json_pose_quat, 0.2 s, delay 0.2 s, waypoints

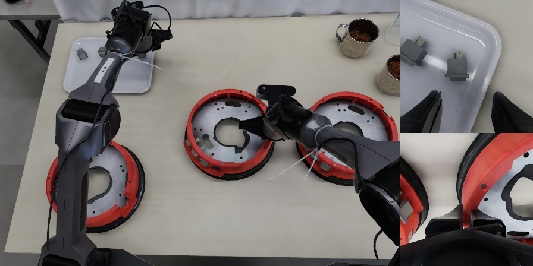R 338 -104 63, 27 -2 -96, 5 100 0, 8. L 575 247 69, 35 17 -92, 36 -93 -3, 43. Camera 0 1 853, 38 8 -92, 6 -100 -7
{"right": {"position": [0.338, -0.104, 0.063], "rotation": [0.136, 0.027, 0.990, -0.004], "gripper": 0.008}, "left": {"position": [0.575, 0.247, 0.069], "rotation": [0.051, -0.964, -0.179, -0.190], "gripper": 0.043}}

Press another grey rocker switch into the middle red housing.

{"right": {"position": [0.331, -0.105, 0.054], "rotation": [0.118, 0.022, 0.993, -0.013], "gripper": 0.000}, "left": {"position": [0.575, 0.254, 0.057], "rotation": [0.052, -0.964, -0.180, -0.188], "gripper": 0.044}}
